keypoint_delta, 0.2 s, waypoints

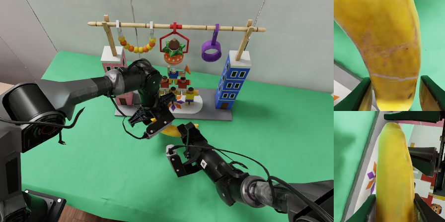R 48 603 280, -44 41 80, -28 -91 32, 28. L -38 646 341, 6 100 -3, -80 3 -60, 40. Camera 724, 0 86 51, 100 0 0

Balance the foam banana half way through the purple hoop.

R500500500492475509508525491 L496465501507501501498501497
